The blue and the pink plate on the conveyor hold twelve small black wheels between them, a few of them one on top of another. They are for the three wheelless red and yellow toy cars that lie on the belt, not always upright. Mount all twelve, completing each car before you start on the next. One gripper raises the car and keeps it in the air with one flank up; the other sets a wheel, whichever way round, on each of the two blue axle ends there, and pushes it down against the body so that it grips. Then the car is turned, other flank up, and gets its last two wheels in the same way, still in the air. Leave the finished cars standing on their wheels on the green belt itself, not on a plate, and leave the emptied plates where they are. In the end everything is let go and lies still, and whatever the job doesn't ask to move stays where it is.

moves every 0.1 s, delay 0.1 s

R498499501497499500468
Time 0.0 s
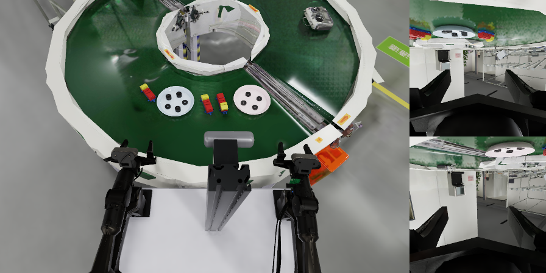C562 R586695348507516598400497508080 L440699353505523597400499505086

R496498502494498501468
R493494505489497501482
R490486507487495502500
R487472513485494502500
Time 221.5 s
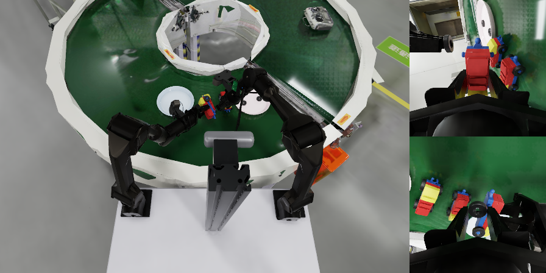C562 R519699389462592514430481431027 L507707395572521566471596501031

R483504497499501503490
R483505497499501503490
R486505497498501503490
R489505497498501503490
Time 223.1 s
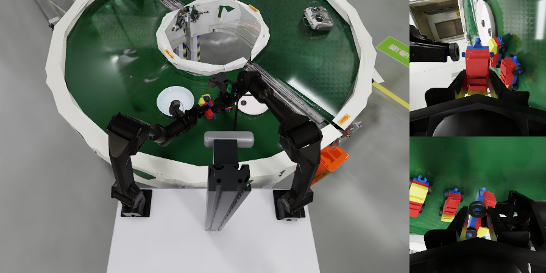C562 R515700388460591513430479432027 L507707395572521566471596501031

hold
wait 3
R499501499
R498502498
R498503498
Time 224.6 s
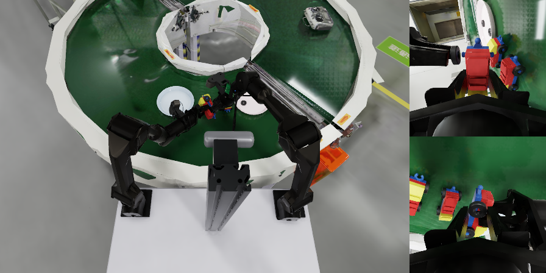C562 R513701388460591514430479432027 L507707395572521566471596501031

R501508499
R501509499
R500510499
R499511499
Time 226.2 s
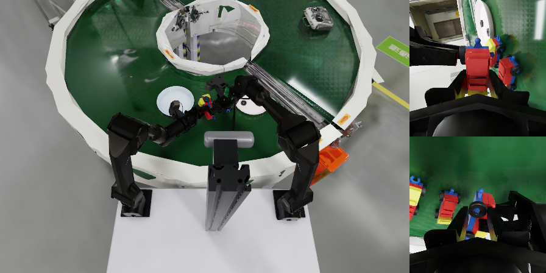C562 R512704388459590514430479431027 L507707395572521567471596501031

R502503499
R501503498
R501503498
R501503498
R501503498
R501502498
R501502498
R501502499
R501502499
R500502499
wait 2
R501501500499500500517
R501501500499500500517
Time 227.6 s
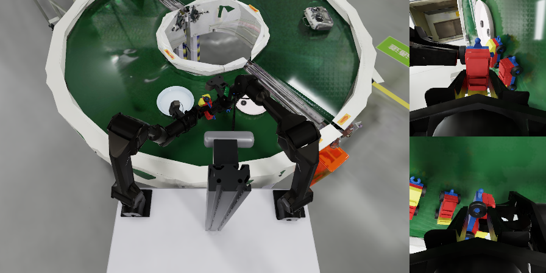C562 R512705388460591513430479432031 L507708395572521566471596501031

R500500500500500500511
R499498502
R499498502
R499498502
R499498502
R499498502
R502487502 L500499500508502508490
R506477502 L500499500516504516490
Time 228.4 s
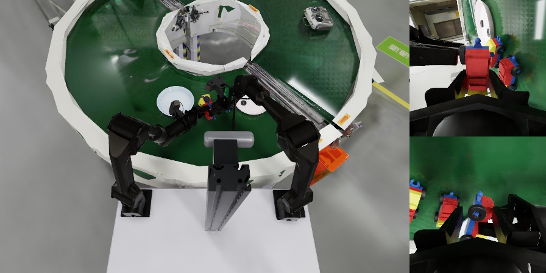C562 R512705387460591512430478432042 L507707395572521566470595502031

R511468502 L500500500530507530490
R517464503 L499503500539509541490
R527469507 L498505500546511549490
R534476510503501501500 L498507499548511552490
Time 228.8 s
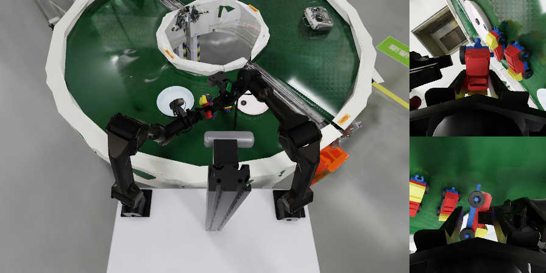C562 R517696389459591512430478432042 L508705395573518566440564549031

R540489515502503499500 L497510500544510549490
R541497519502506498500 L496511501540508545490
R537502517501506498500 L495511501533506539490
R536508519500508496500 L495510501531506536490
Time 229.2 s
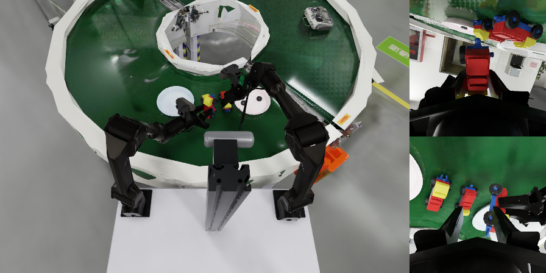C562 R527695394461591516426479437042 L508705395573517566433509573031

R535513522500510495500 L495510501530505535490
R536517526500513494500 L495510501530505536490
R526513521500510496500 L495510501520503526490
R526512522500510495500 L495511502520503526490
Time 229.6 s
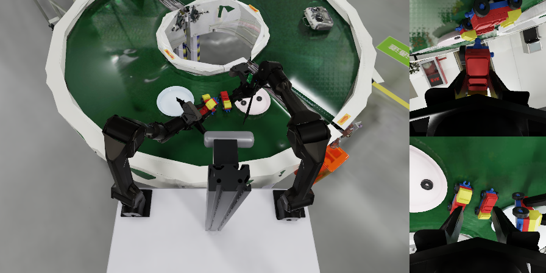C562 R537700400467593519418482446042 L508705395573518566445460573031

R529512525501511495500 L496510502522504527490
R534514529501514494500 L496510501527505532490
R528509522501511495500 L496510501519503524490
R528509523502510495500 L496510501519503525490
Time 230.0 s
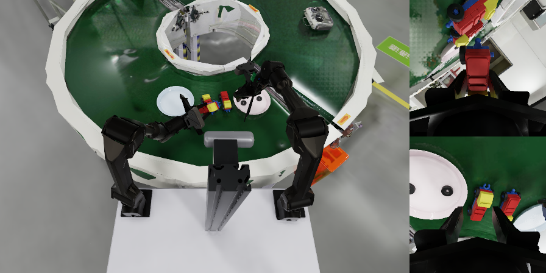C562 R545705406474594521411485456042 L508705395574517565465427559031

R530509525502511495500 L495510502522503527490
R535512530502513494500 L495510502527503532490
R529508523502510495500 L495510502519501524490
R530507523502510494500 L495511501517501523490
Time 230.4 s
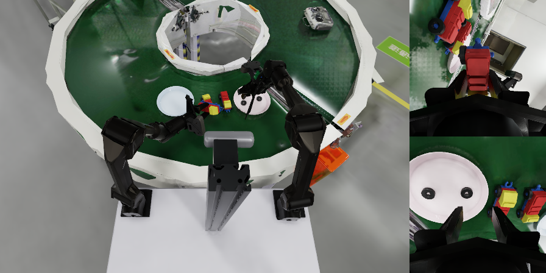C562 R553711413480595523406489467042 L508704395574517565492406534031

R532508525502511494500 L494512501517502523490
R537510529502513493500 L494512500521503527490
R531506522502510494500 L494513500514501520490
R531507521502511493500 L495513500510500516490
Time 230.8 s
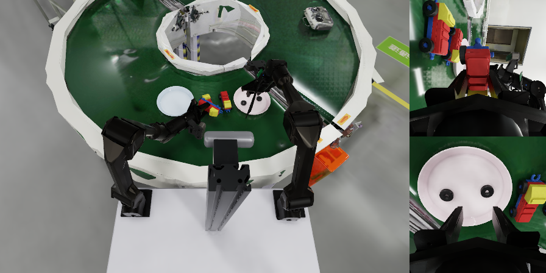C562 R561716420488596524402493479042 L508704396574517565516402507031

R531508523502512493500 L495513499507500513490
R532508523502512493500 L495513499505500512490
R528512517502508494500 L495513498502499509490
R522512510502504495500 L495514498498498505490
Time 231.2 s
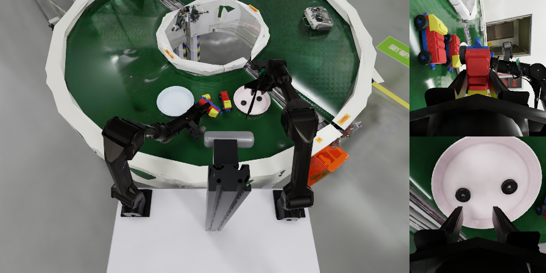C562 R567722425494597524401496490042 L508704396574517565525403496031

R516510508502502496500 L494514498496498503490
R513504506503501497500 L494514499495498502490
R512498504502500497500 L494514498494497502490
R512493503502500497500 L494514498494497502490
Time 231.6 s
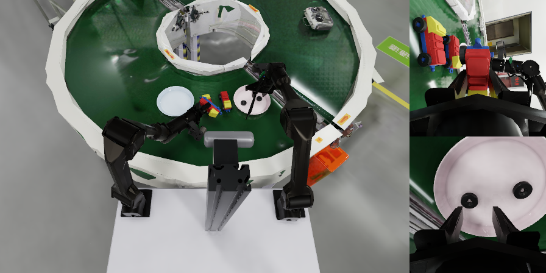C562 R568727426495597524400497491042 L508704396574517566527404495031

R511491503502500497500 L495513499495498501490
R511490503503500497500 L497508499497499501490
R510490503503500497500 L498504500
R509490503503500497500 L499504500
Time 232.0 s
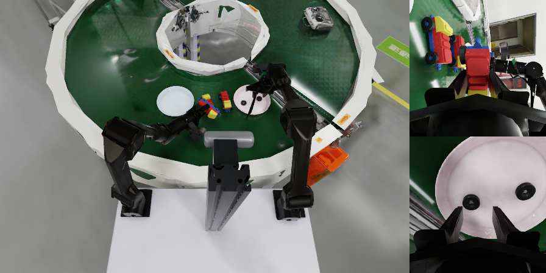C562 R570727427496597524400498491042 L507706395572520566528404499031

R506496502502500498500 L499503500
R503502501 L499502500
R501507500
R501509500
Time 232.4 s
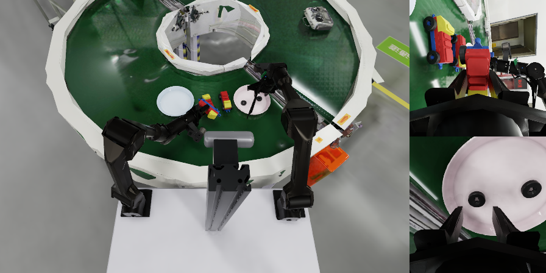C562 R571727427497597525400499491042 L507707395572521566528404499031

R500509500
R500510500
R500512499
R500511499
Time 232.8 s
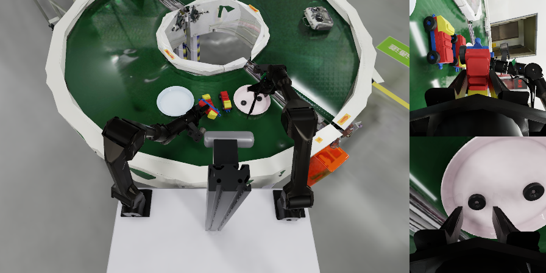C562 R571729427497597526400499491042 L507707395572521566528404499031

R500509499
R500507499
R500506499
R500506499
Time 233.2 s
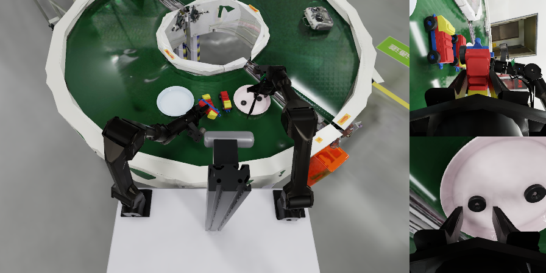C562 R571729427497596526400499491042 L507707395572521566528404500031

R500506499
R500505499
R500504499
R500502500
hold
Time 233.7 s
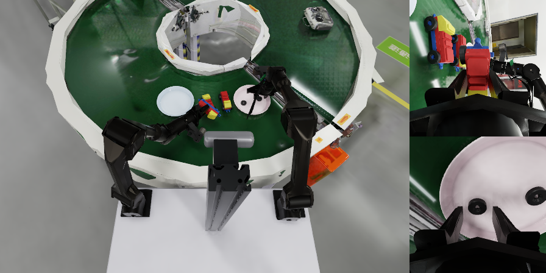C562 R571731427497597526400500491042 L507707395572521566528404500031

hold
hold
hold
R500499500500500500474
R500499500500500500474
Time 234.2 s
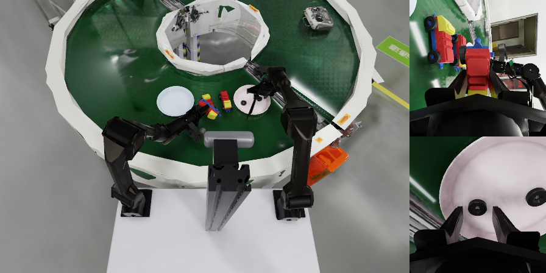C562 R571731427497597525400500491031 L507707395572521566528404500031

R500499500500500500486
R500499500500500500491
R500499500500500500491
R500499500500500500491
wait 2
R499486500
R498473499
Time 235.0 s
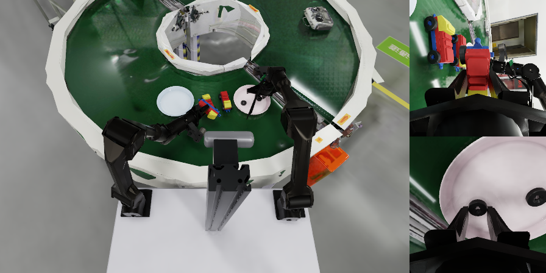C562 R571731427497597525400500491027 L507707395572521566528404500031

R490465495501498501490
R481460491501497502490
R471464487501496504490
R461469483501495506490
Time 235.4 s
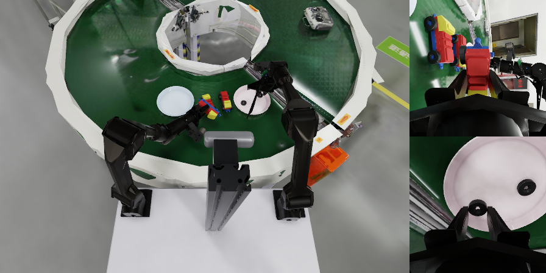C562 R569721426497597526401500489027 L507707395572521566528404500031

R458475482501495507490
R457478480500495507490
R458480479499495507490
R458481478499495507490
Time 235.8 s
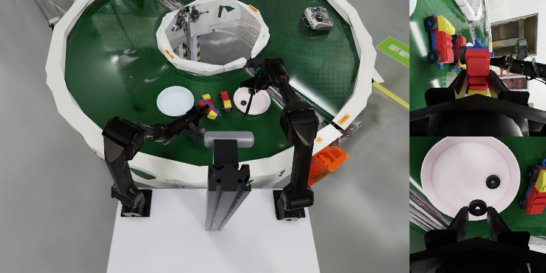C562 R556713422490596527402494483027 L507707395572521566528404500031

R468486483499496506490
R468486483499496506490
R465485481499496506490
R460482479499496507490
